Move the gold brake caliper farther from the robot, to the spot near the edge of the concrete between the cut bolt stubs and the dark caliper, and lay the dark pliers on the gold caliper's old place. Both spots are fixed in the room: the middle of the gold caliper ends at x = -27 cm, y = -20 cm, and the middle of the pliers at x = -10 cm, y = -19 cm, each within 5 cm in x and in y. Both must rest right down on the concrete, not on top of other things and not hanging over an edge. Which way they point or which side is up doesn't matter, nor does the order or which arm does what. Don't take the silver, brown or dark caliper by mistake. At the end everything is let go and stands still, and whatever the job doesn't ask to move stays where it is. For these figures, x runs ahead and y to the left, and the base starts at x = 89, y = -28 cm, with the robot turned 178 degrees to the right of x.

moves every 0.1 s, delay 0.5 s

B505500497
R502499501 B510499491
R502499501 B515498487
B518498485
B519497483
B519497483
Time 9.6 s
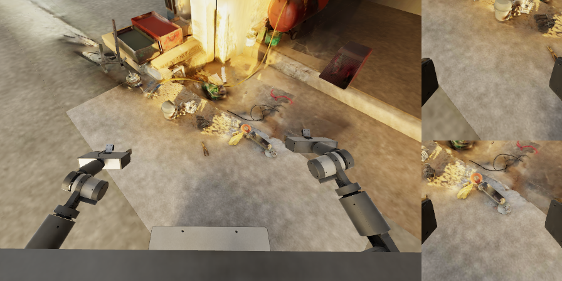C557 R600671366500570572600500500086e607627243 L399681353496568573600504501087e399630229 E500556

B519497483
B519497483
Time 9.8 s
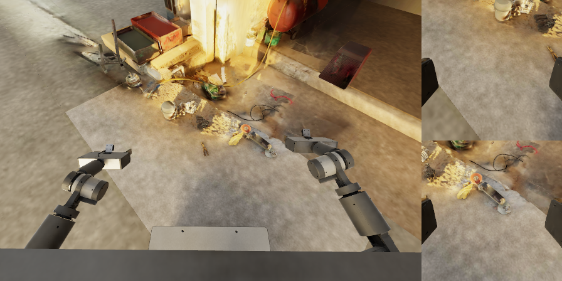C557 R600671366500570572600500500086e607627243 L399681353496568573600504501087e399630229 E500556

B519497483
B519497482
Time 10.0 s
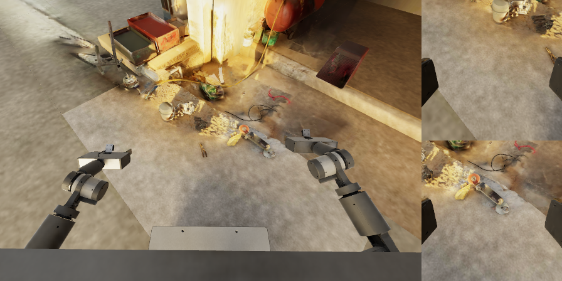C557 R600671366500570572600500500086e607627243 L399681353496568573600504501087e399630229 E500556

B519497482
B519497482
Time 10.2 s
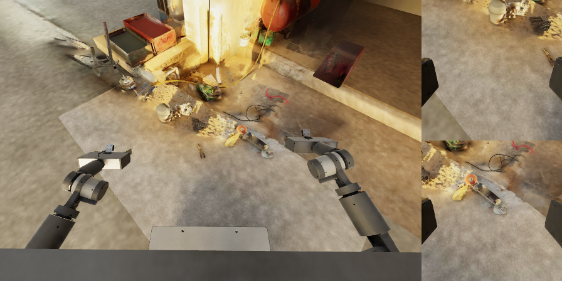C557 R600671366500570572600500500086e607627243 L399681353496568573600504501087e399630229 E500556

B519497482
B519497483
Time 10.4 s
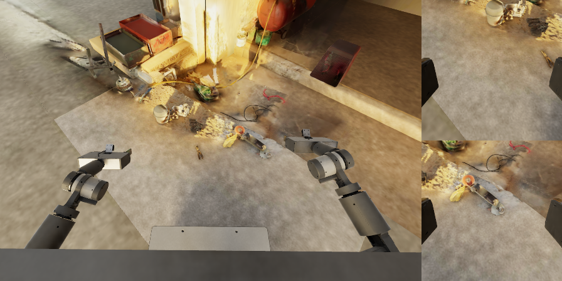C557 R600671366500570572600500500086e607627243 L399681353496568573600504501087e399630229 E500556

B519497483
B519497483
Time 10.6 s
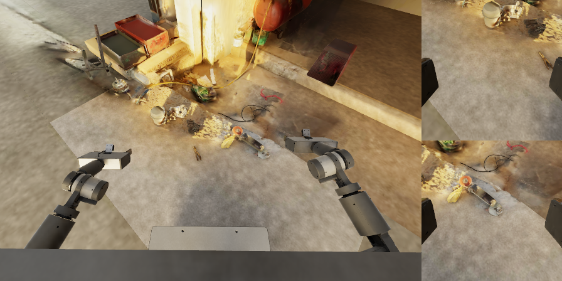C557 R600671366500570572600500500086e607627243 L399681353496568573600504501087e399630229 E500556

B519497483
B519497482
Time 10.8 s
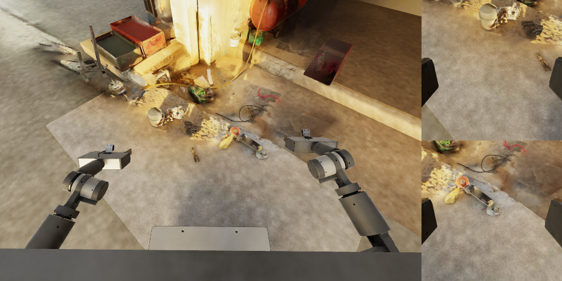C557 R600671366500570572600500500086e607627243 L399681353496568573600504501087e399630229 E500556

B519497482
B519497482
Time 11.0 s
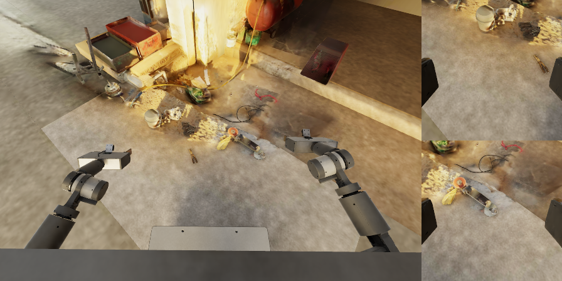C557 R600671366500570572600500500086e607627243 L399681353496568573600504501087e399630229 E500556

B519497482
B519497483
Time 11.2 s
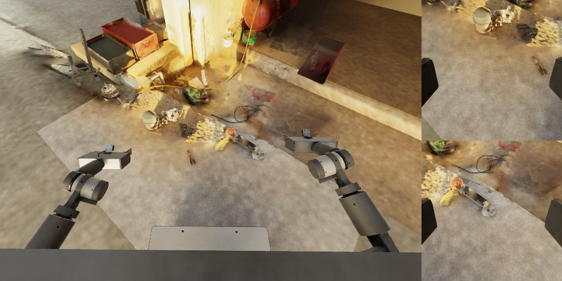C557 R600671366500570572600500500086e607627243 L399681353496568573600504501087e399630229 E500556

B519497483
B519497483
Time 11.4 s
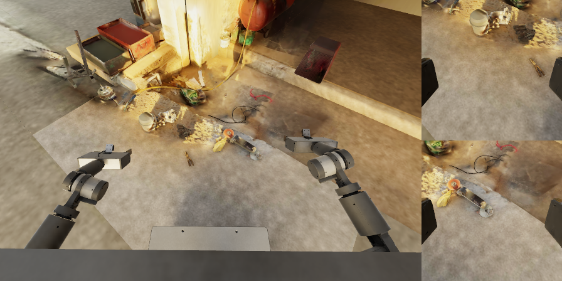C557 R600671366500570572600500500086e607627243 L399681353496568573600504501087e399630229 E500556

B519497483
B520497482
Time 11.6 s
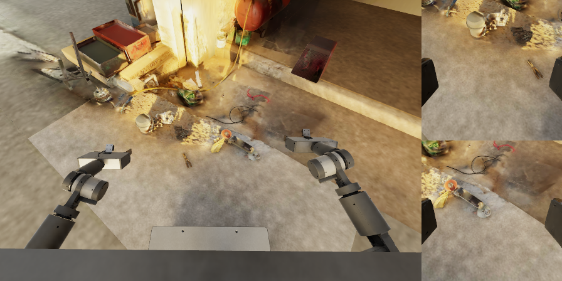C557 R600671366500570572600500500086e607627243 L399681353496568573600504501087e399630229 E500556

B520496482
B520496482
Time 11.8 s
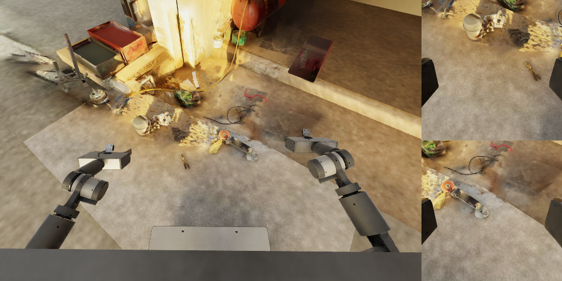C557 R600671366500570572600500500086e607627243 L399681353496568573600504501087e399630229 E500556

B519497483
B519497483
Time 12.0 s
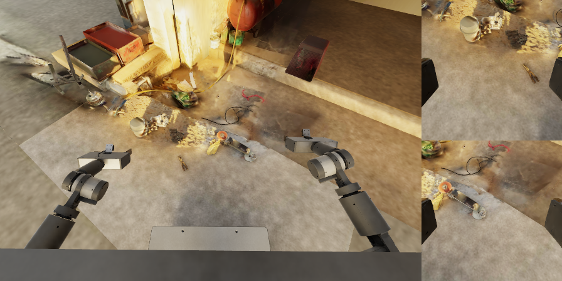C557 R600671366500570572600500500086e607627243 L399681353496568573600504501087e399630229 E500556

B519497483
B519497483
